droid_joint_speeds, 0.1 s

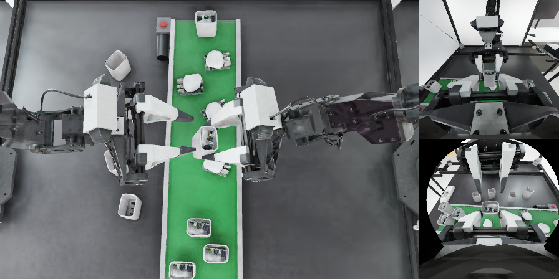R joints -11 3 43 -38 -20 29, 33 -9 145, -7 88 -47, 100 8 0, 42. L joints 4 -7 49 -2 -25 2, 32 22 199, 8 -95 -30, -100 -8 -1, 43. Camera -155 -24 817, 28 2 -96, 0 -100 -2

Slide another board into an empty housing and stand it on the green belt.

[-0.25, 0.22, -0.04, -1.27, -0.69, 0.63, 1.00, -0.11, -0.21, 0.32, -0.52, 0.00, 0.30, 0.00]
